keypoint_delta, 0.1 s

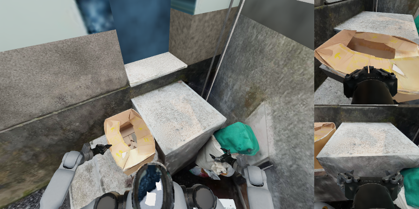R 421 974 401, -34 59 73, 90 -1 43, 102. L -394 979 456, 46 64 62, 80 0 -60, 5. Camera 1319, -2 74 68, 100 2 0

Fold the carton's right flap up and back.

L537500559511504483521504481
